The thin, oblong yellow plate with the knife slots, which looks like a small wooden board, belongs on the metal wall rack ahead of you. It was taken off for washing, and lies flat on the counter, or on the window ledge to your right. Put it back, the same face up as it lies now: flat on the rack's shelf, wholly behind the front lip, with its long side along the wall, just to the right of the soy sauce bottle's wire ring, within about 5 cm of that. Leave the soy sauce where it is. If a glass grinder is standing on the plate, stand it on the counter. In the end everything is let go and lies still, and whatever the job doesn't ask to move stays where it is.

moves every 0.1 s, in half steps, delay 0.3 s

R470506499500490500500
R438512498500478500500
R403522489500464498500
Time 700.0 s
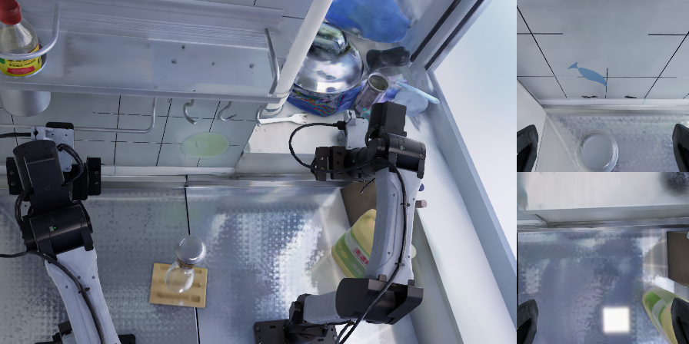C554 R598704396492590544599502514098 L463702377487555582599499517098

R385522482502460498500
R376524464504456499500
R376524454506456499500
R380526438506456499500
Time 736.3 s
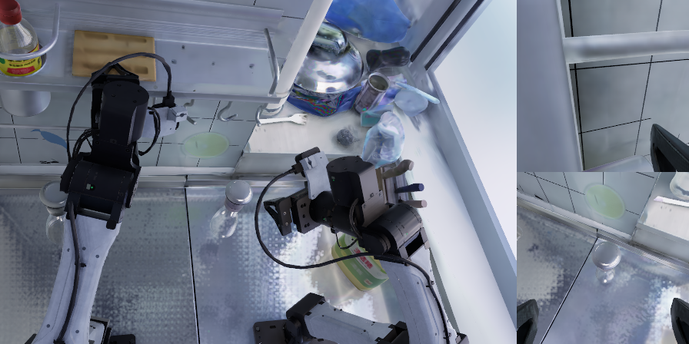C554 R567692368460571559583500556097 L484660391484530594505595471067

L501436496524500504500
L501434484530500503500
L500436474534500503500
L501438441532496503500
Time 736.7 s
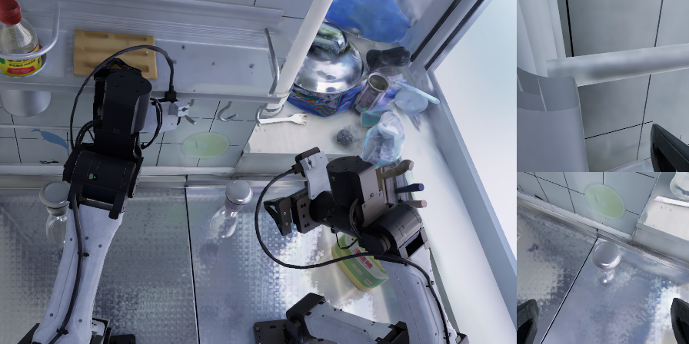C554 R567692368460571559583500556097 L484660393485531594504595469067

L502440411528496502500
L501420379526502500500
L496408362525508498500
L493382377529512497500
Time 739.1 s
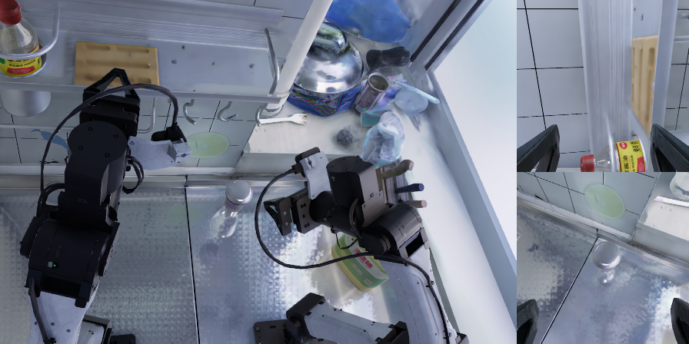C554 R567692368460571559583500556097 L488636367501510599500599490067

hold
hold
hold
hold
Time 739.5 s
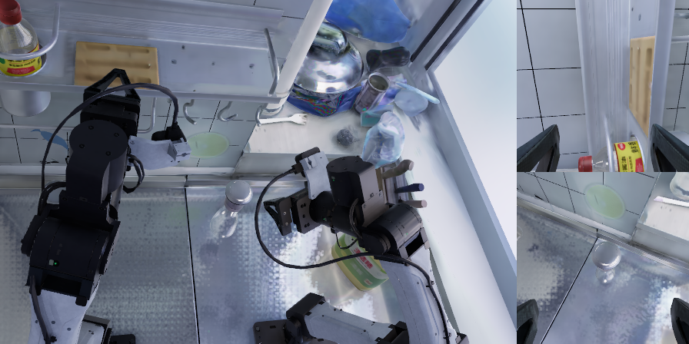C554 R567692368460571559583500556097 L488637367501511599500599489067

hold
hold
hold
hold
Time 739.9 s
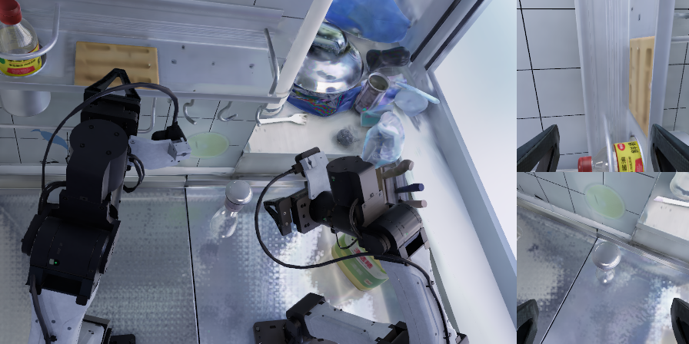C554 R567692368460571559583500556097 L488637368501511599500599489067

hold
hold
hold
hold
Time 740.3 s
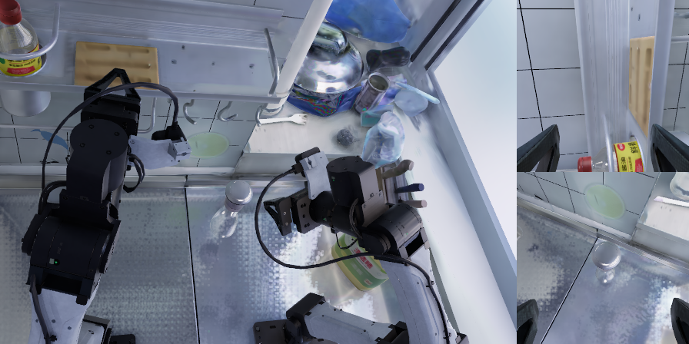C554 R567692368460571559583500556097 L488637368501511599500599489067

done
